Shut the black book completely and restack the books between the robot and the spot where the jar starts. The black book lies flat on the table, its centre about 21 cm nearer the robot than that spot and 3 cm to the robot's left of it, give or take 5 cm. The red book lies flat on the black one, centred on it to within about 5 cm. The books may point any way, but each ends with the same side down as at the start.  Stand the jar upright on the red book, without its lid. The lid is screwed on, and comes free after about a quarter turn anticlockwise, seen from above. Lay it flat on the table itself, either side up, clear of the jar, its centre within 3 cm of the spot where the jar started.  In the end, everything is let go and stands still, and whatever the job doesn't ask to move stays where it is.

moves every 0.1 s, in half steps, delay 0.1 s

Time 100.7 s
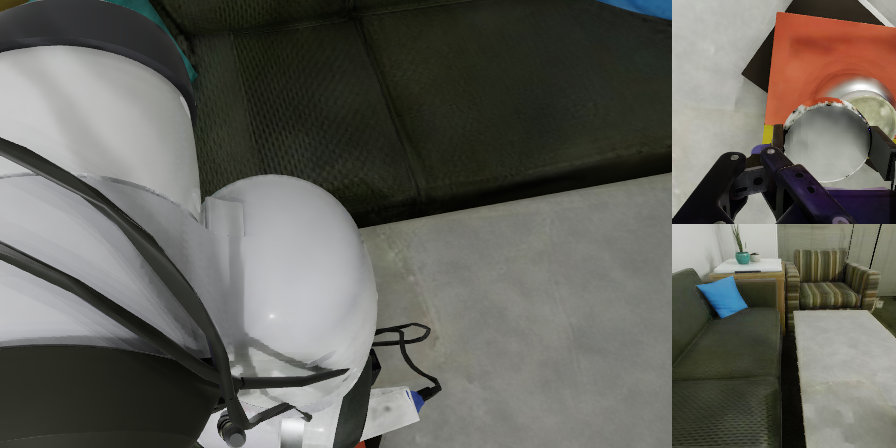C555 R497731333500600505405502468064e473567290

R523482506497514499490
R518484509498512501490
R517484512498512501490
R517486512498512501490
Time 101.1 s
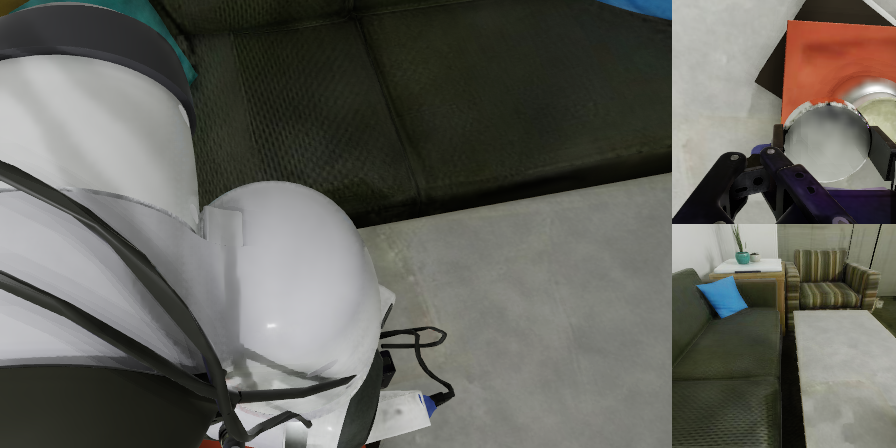C555 R501730333501600505404502474064e473567289

R514486511498510501490
R509488509498508501490
R502490508
R499490507
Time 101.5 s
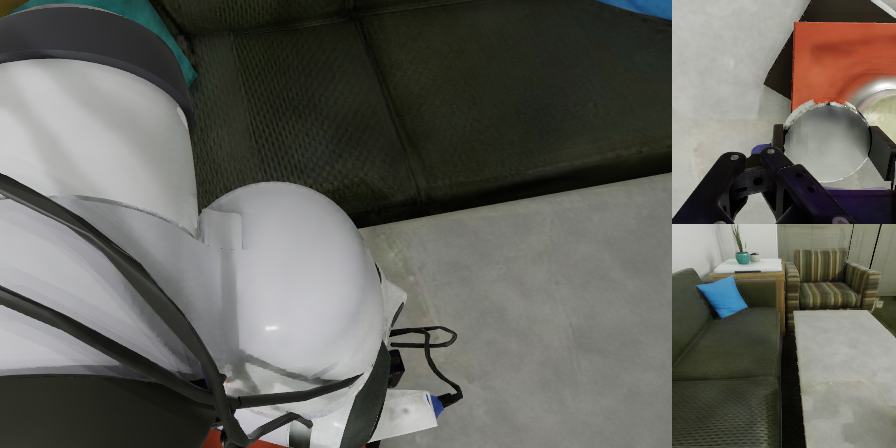C555 R504729333502600505403503477064e473567288

R497492508
R497492508
R497492508
R497494504
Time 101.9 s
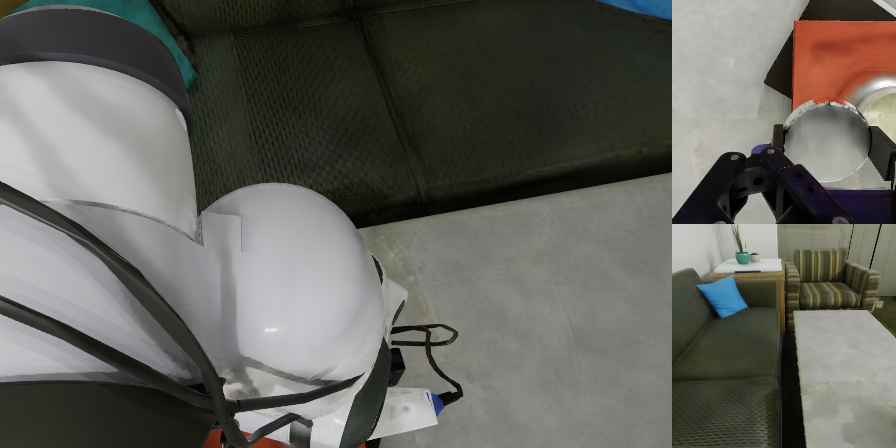C555 R504729334501600504402502478064e473567288

R498494501
R499496498
R499496498
R499496498
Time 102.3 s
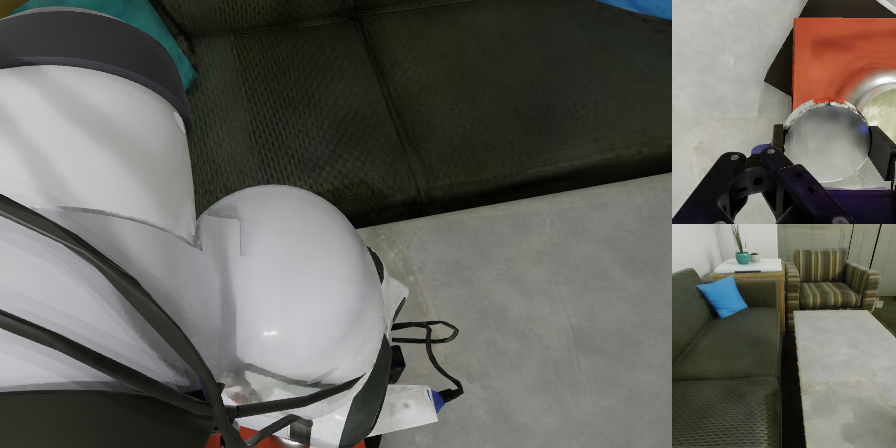C555 R504728334501600504402502478064e473567287

R497496499
R497496499
R497496499
R497496499
R497496499
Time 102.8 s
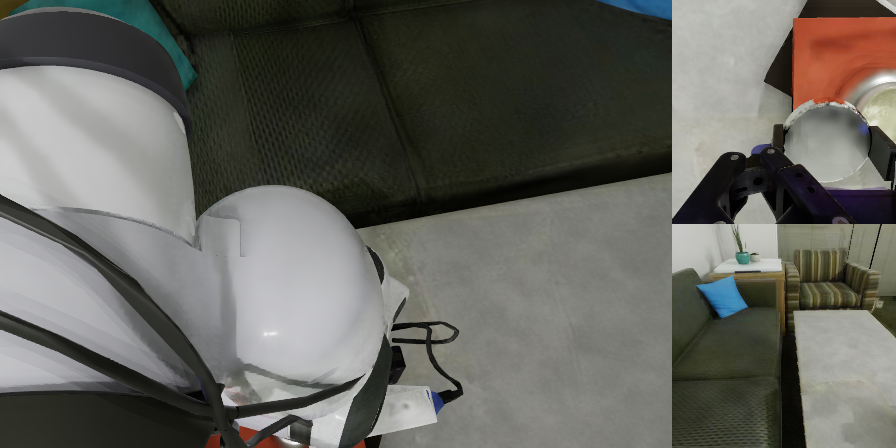C555 R503728334501600504402502479064e473567287

R499496498
hold
hold
hold
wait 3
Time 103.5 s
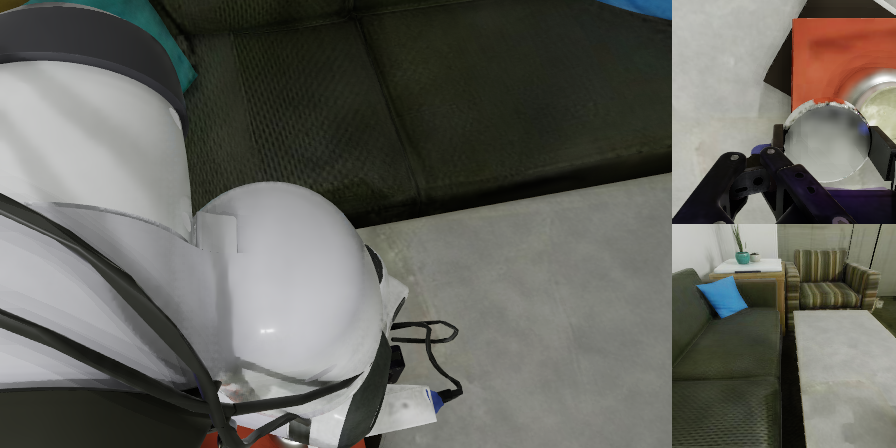C555 R503728334501600504402502479064e473566287

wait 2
R529504506
R557508512
R588510519
R579514519
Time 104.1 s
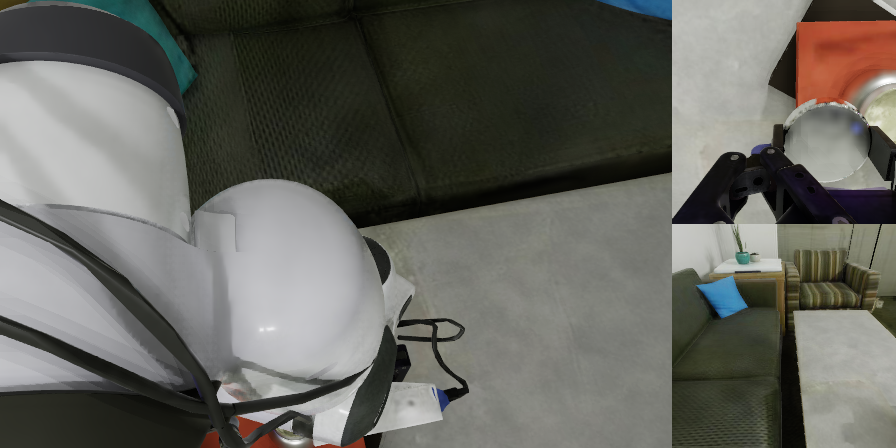C555 R507727334501600502402502480064e473567287

R582530522505496502490
R580546523506496504490
R591556527506496504490
R575554526508496503490
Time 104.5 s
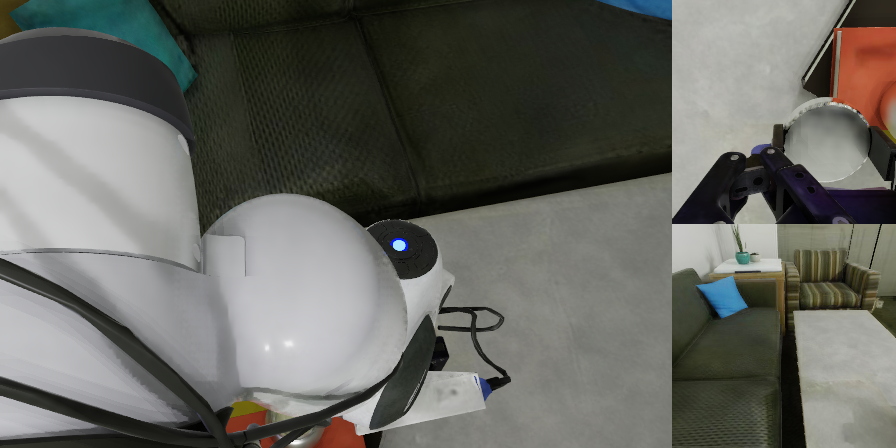C555 R518726336502600501402502480064e474570285

R570570524506496504490
R562586523504498503490
R567600523
R555590522
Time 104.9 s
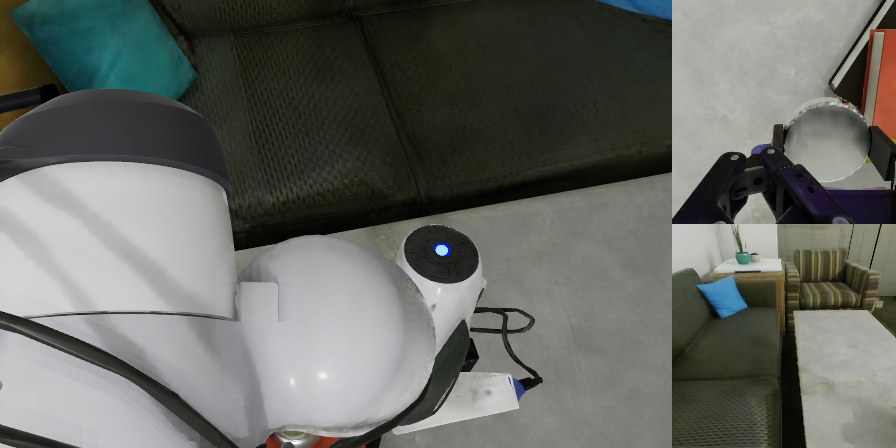C555 R527732338502600501402502480064e477578284

R549600523502496504490
R545606520
R547616519
R539600516
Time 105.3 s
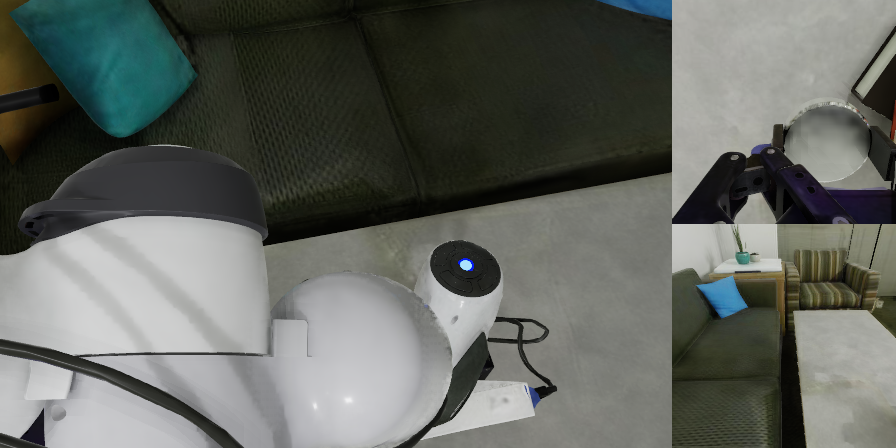C555 R533742339500600500402500480064e480589286

R534608515501498502490
R529616510
R527618509
R521628507
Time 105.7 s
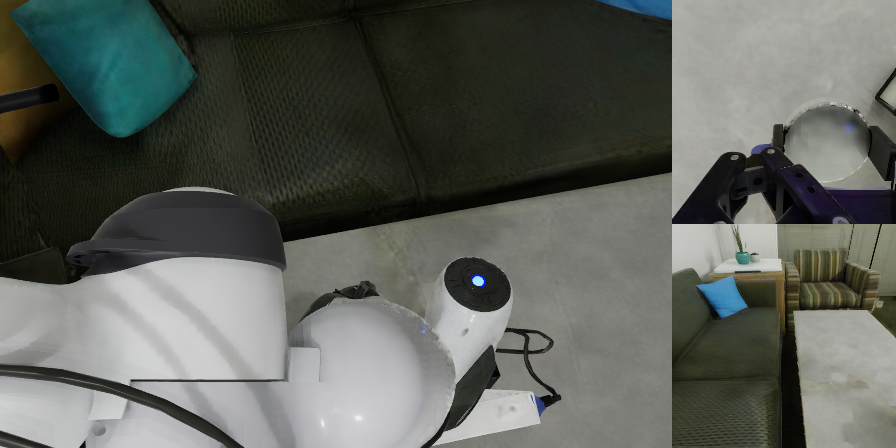C555 R536753340499600500402499480064e481601288

R515634504
R513626500
R513602498
R512580497
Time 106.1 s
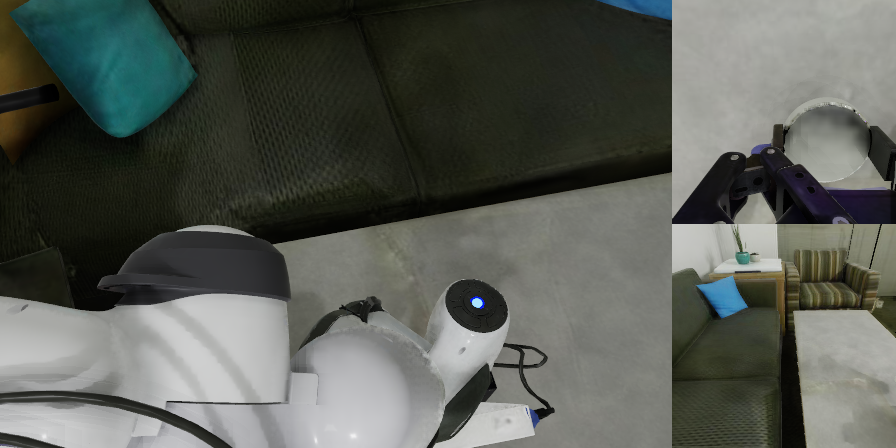C555 R537766342499600501402499480064e480614290

R512560497e486558531
R510550497e486546531
R510542497499494498514
R508536498498494496500
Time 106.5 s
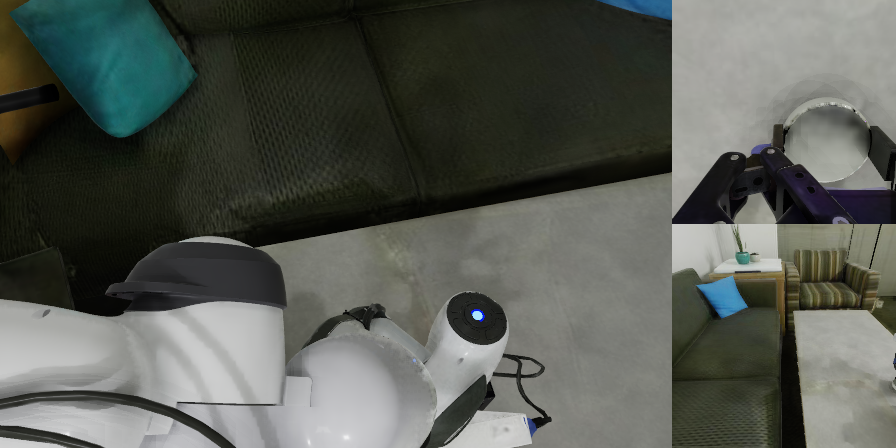C555 R538771342498600500402498481064e479620293

R505534497500494496500
R504532494501496497493
R503532492501496497486
R503532492501496497488
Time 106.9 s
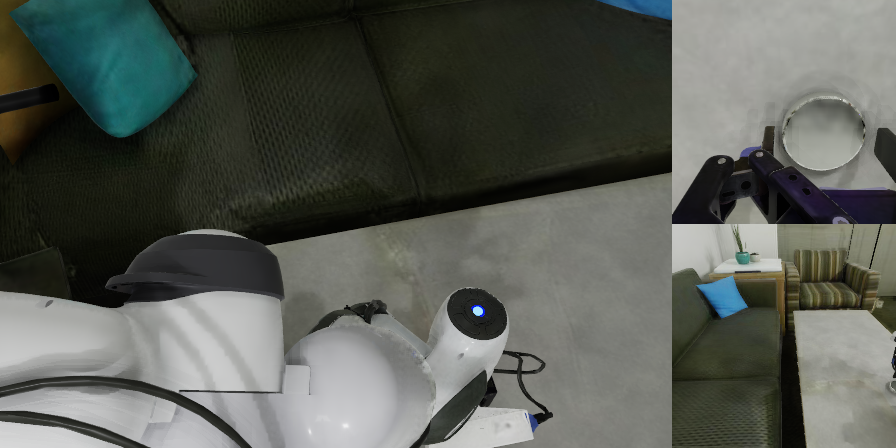C555 R538772342498600500402498480071e478621294

R502530495
R503522501
R502514504
R502510504
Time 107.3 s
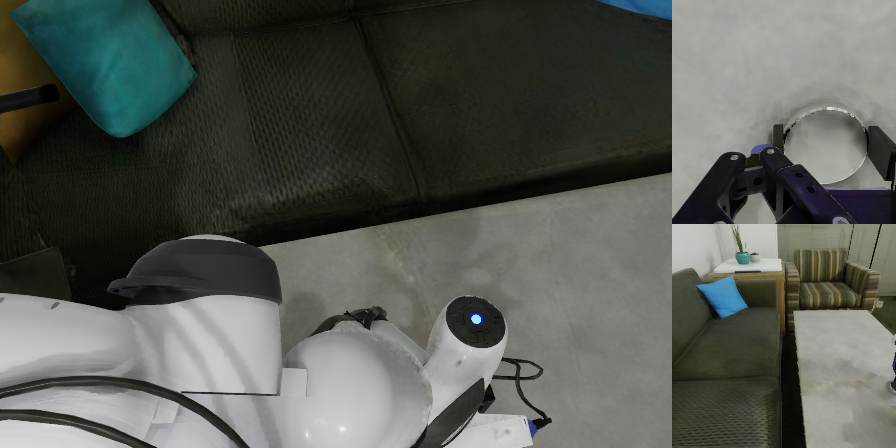C555 R538774341499600499402499479064e478623295

R502510504
R502510504
R502510504
R502510504
R502510504501500497517
R502510504501500497517
R502510504502500499515
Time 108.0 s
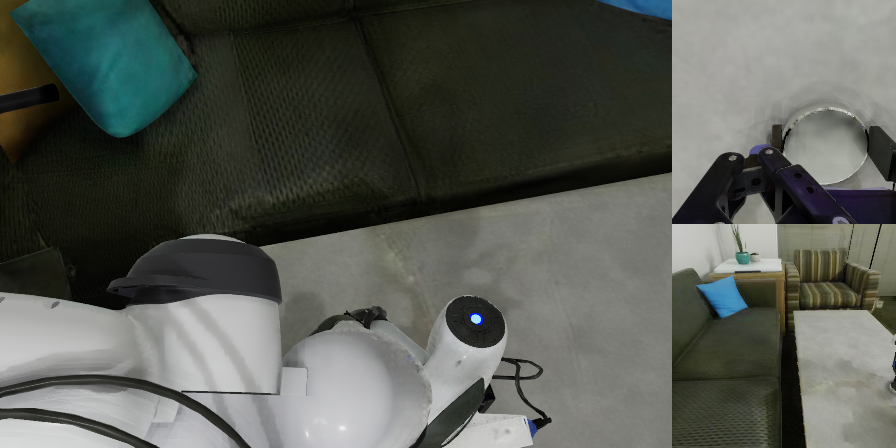C555 R538774341499600499402499479070e478623295

R502506504502500499506
hold
R503496501
R502494499
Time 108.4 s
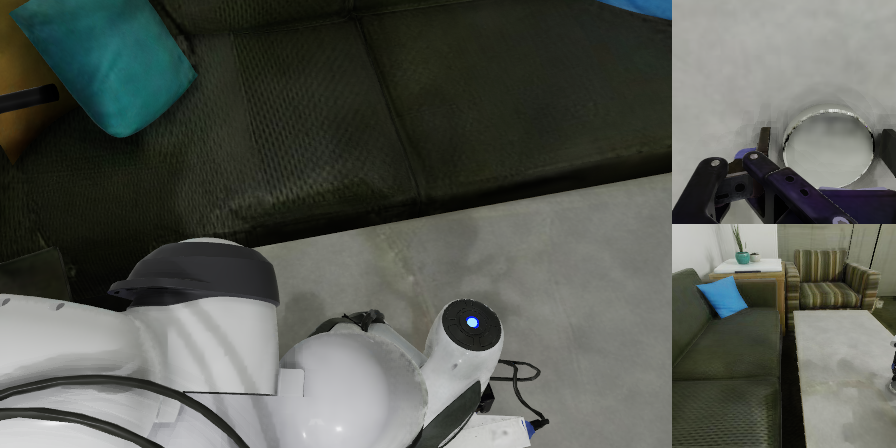C555 R538776341500600500402500479081e477625295

R500494500
R497496499
R497496499
R497496499
R497456499
R497416499
R495376498
R488346495
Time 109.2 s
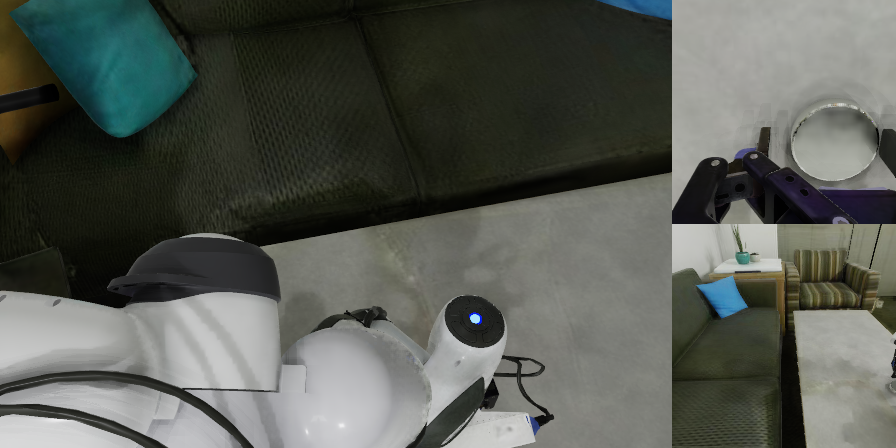C555 R540772342501600501403501478081e478621295

R481324489
R471316485498504505500
R464360482496504506500
R458362478495504507500
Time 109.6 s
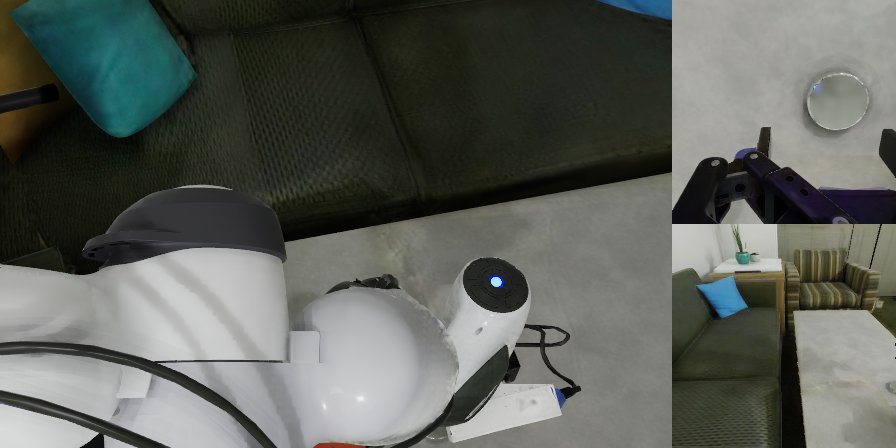C555 R544751344503600503403503477081e481603292

R456358479495504507500
R458390483495504507500
R462420481495504507500
R465454479492504506500
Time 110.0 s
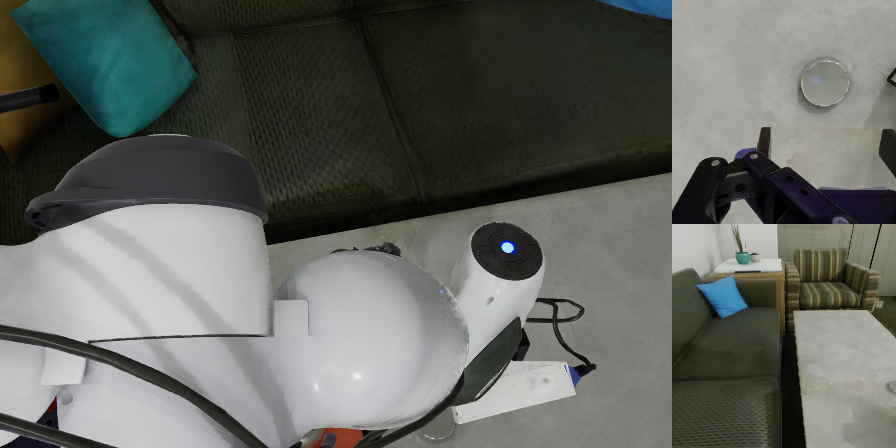C555 R543735344502600503403503477081e480588288

R467478483494504505500
R471488487494506505500
R478490486495506504500
R486486489495504504500
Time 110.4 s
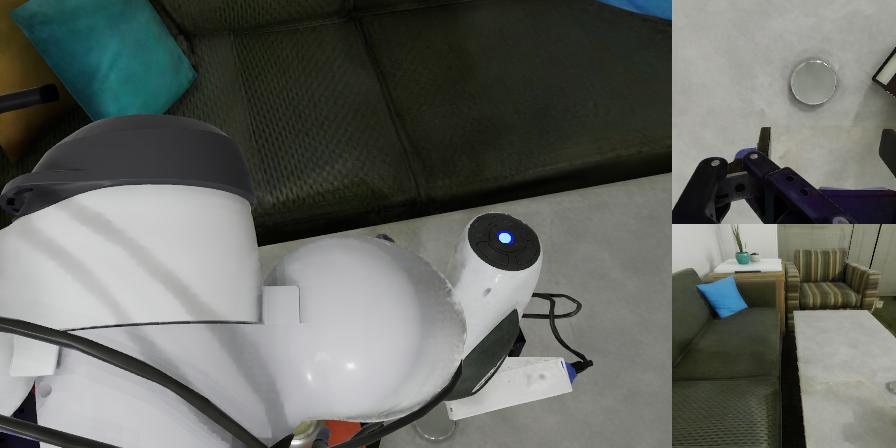C555 R540732342501600502403501477081e479584287

R494486492
R498488496
R499494498
hold
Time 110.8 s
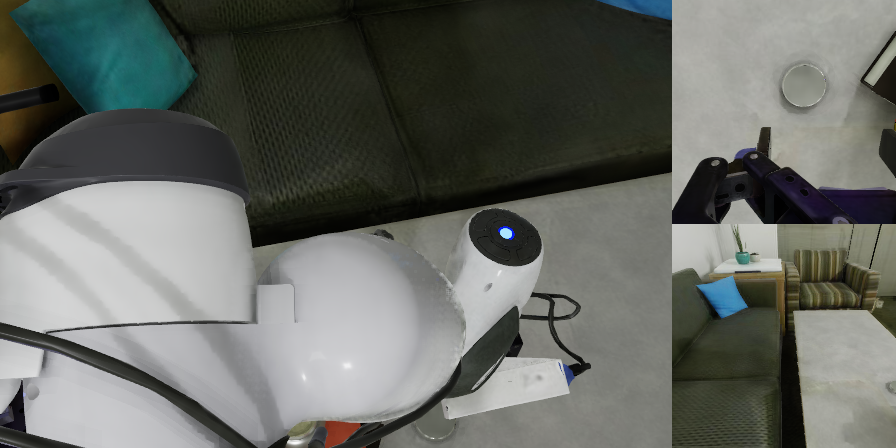C555 R538730341499600500402499479081e478582287

R501504502
R503506501
R503504501
R505504502
R505504502
R505504502
R505504502
R505504502
R505504502
R504504503
R503504501
R503504501
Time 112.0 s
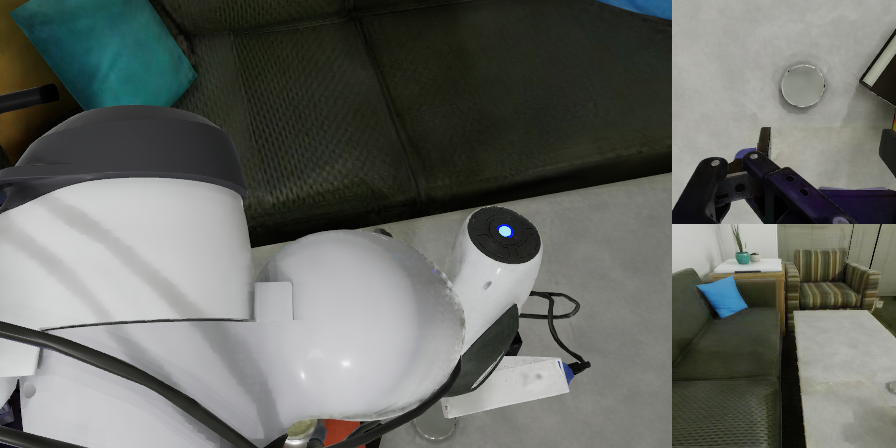C555 R538730341499600500402499479081e478582287

R501506502
R501504502
R501504502
hold
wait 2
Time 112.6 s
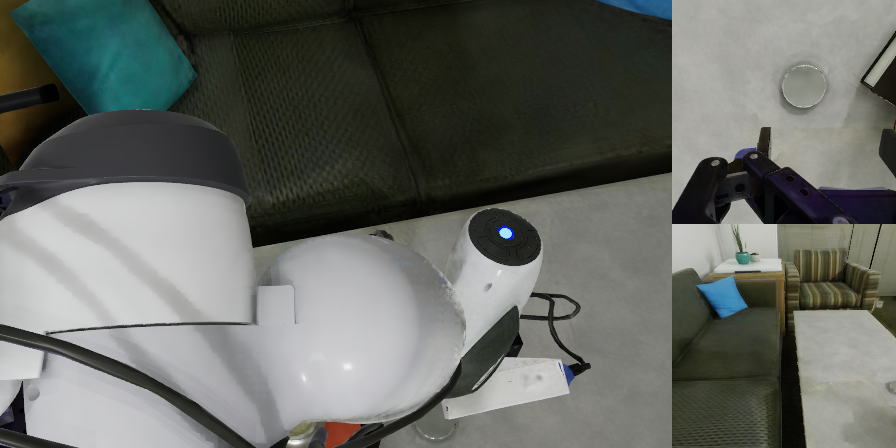C555 R539731341499600500402499479081e478583287

hold
hold
hold
hold
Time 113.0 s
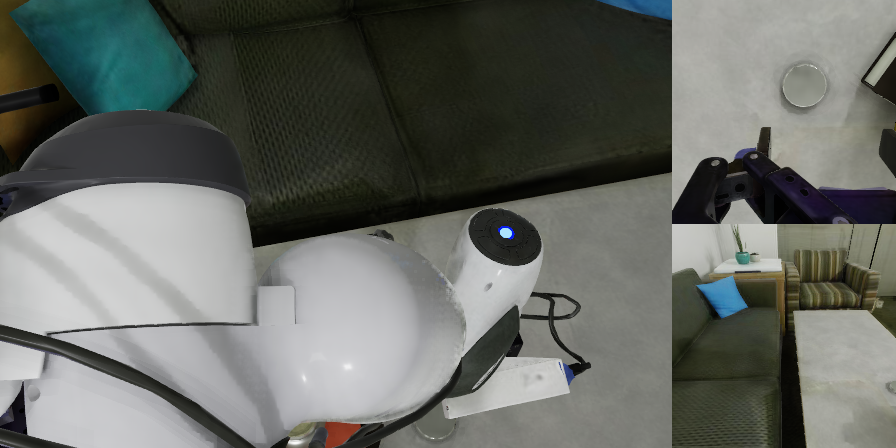C555 R539731341499600500402499479081e478583287

hold
hold
hold
hold
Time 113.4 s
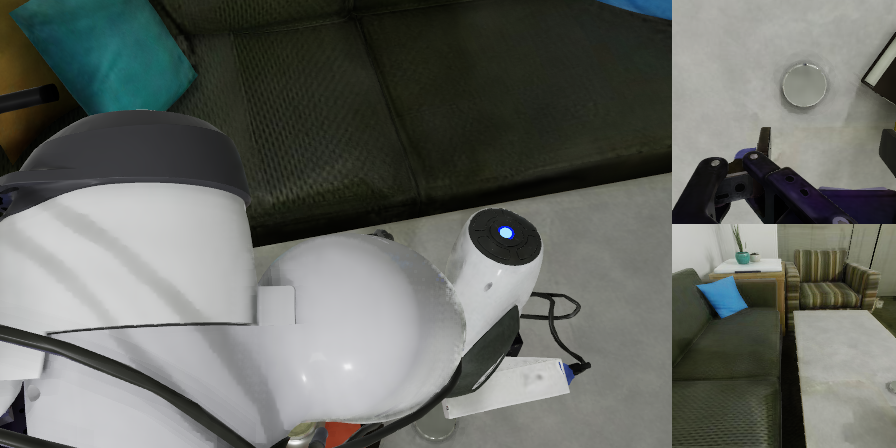C555 R539731341499600500402499479081e478583287

hold
hold
hold
hold
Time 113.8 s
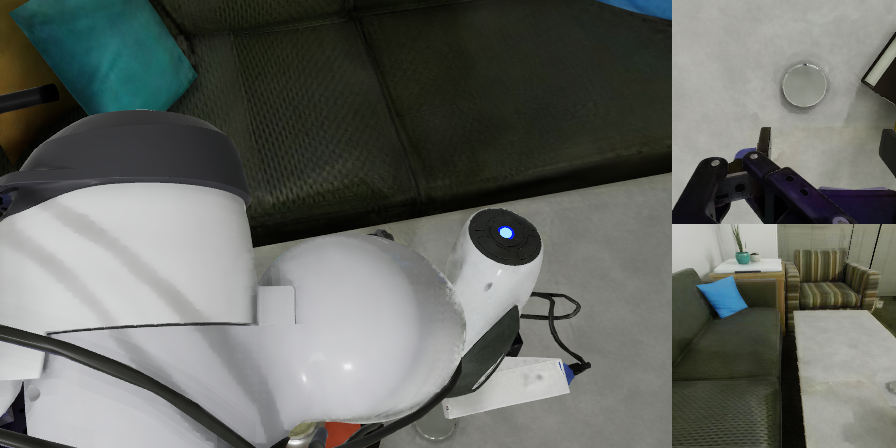C555 R539731341499600500402499479081e478583287

done
